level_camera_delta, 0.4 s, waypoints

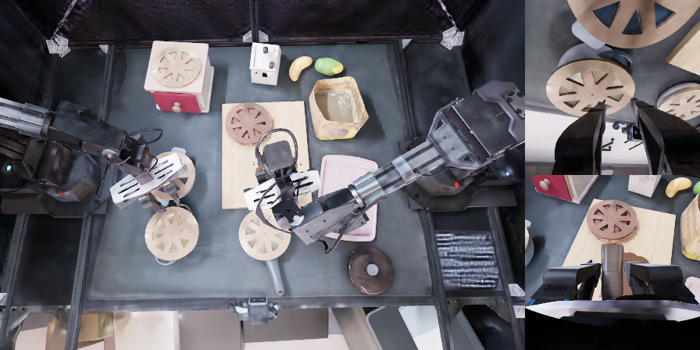R 15 720 251, -23 65 72, 95 0 30, 24. L -213 755 181, 20 95 -24, 86 -6 50, 25. Camera 874, 0 95 32, 100 1 0

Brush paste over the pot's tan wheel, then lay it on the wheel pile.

R500500500500500500476 L470504463501523501499
